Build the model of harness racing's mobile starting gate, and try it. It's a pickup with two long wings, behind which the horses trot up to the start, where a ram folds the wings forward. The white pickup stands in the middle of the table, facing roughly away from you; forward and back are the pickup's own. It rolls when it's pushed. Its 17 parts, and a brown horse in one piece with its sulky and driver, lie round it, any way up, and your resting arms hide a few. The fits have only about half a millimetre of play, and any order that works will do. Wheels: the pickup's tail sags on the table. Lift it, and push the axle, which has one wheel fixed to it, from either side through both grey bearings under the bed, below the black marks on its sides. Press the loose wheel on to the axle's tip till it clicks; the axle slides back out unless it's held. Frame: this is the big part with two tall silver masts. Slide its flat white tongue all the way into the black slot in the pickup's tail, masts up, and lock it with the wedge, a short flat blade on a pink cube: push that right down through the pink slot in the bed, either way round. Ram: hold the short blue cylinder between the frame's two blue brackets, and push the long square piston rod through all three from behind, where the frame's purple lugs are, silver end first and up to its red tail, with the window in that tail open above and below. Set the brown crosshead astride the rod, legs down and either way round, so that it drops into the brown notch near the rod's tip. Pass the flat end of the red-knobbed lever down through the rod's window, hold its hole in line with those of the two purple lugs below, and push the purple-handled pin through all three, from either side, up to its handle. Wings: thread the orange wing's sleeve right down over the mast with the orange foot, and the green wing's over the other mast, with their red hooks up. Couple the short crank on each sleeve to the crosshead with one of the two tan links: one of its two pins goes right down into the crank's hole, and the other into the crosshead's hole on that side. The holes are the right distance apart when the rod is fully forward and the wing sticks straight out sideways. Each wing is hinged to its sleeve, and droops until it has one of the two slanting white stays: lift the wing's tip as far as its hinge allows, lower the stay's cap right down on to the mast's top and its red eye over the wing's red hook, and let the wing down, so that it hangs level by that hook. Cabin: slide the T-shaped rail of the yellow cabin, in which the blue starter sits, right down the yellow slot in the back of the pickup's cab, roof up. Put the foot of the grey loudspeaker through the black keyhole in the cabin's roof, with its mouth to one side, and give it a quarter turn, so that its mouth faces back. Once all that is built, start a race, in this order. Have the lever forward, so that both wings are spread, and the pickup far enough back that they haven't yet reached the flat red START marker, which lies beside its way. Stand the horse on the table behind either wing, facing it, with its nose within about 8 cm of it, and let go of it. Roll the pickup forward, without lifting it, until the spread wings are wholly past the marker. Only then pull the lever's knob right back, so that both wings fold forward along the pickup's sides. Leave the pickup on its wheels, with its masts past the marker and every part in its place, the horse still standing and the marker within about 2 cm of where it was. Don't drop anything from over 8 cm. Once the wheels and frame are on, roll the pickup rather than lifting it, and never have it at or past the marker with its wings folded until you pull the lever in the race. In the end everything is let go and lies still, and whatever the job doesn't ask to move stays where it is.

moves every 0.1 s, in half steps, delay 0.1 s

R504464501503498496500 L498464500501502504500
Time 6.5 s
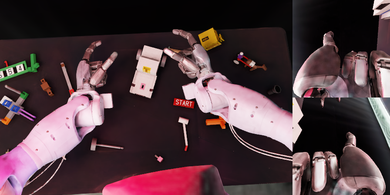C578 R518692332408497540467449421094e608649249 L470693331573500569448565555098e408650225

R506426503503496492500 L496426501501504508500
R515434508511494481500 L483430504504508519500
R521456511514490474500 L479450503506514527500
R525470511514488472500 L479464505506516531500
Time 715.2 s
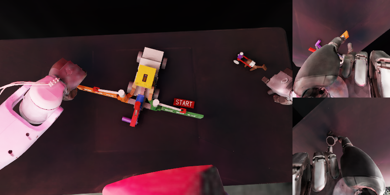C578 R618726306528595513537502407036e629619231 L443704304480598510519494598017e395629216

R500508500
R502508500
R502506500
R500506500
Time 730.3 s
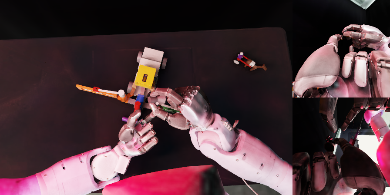C578 R504661284405501530479568430014e613672217 L500670278533415541588543519050e406657216

L506496503496500499500
L504494503
Re485522476 L504494503
Re483522474 L504494503498498498500
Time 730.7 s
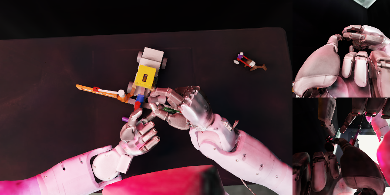C578 R504661284405501530479568430014e612673216 L501668279532415543589543518050e407658214

L504494503
L504494503
L503494504498500500500e500510488
L503494504496498499500e502510486
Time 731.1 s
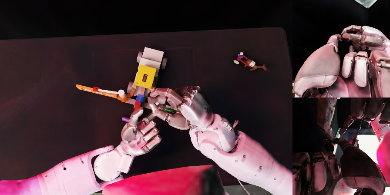C578 R504661284405501530479568430014e611675213 L502667279531415543589542518050e407659214

Re487516480 L502496502
Re485516480 L502494502
L504494503498500498500
L501496504
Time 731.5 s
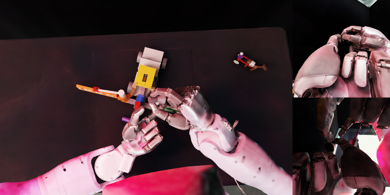C578 R504661284405501530479568430014e609677211 L502666280530416545589542518050e407660213

hold
Le501506492
Le501506492
hold
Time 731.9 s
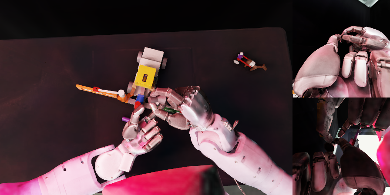C578 R504661284405501530479568430014e609677211 L502665280529416546589541518050e407660212

hold
hold
hold
hold
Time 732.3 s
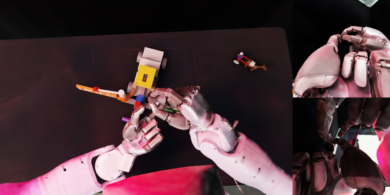C578 R504661284405501530479568430014e609677210 L502666280529416546589541518050e407661212

hold
hold
L505486507500500502500
L510472513499500504500
L508472515
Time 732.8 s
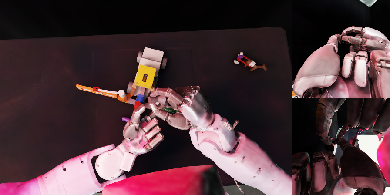C578 R504661284405501530479568430014e609677210 L503664281531417546589542518050e407660213

L504478513498502502500
L503486508498502502495
L501492506500500502495
L500494502500500500460
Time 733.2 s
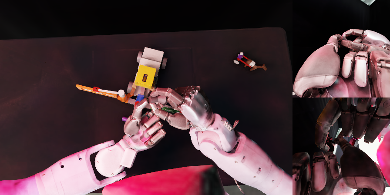C578 R504661284405501530479568430014e609677210 L504660283532418546588544517049e406659214

L500496502500500498460
L502498498500500500465
L502498498500500500465
L502500498500502500465
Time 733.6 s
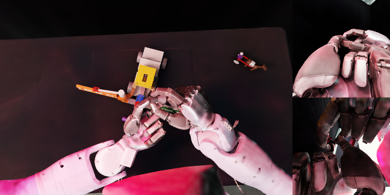C578 R504661284405501530479568430013e609677210 L504659284532418547588544517038e406658214

hold
hold
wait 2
R500502500500500500517
R500502500500500500517
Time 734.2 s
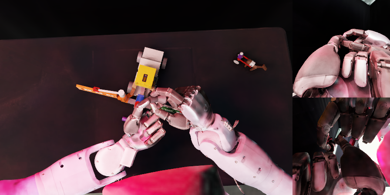C578 R504661284405501530479568430014e609677210 L504660284532418547588544517038e406658214

R498500500500500500515
hold
hold
hold
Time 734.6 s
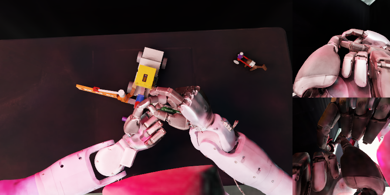C578 R504661284405501530479568430027e609677210 L504659284532418547588544517038e406658214

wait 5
R512500498
R523500493
R527500492
R525498491
R525498491503500496500
